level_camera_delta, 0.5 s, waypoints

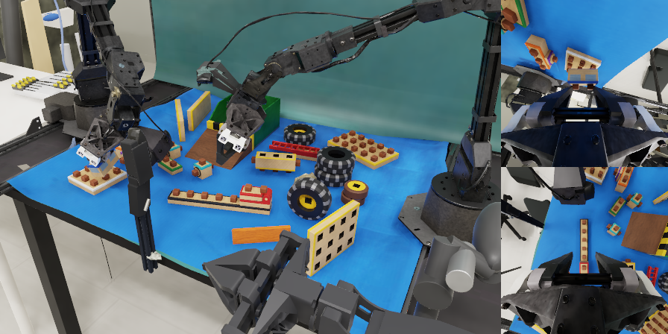R -54 414 760, -49 87 10, 19 0 98, 47. L -328 449 823, -51 79 35, -32 21 -92, 45. Camera 546, 0 51 86, 100 0 0

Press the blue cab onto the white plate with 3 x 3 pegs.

R500500500500500500501 L489516505489533530455
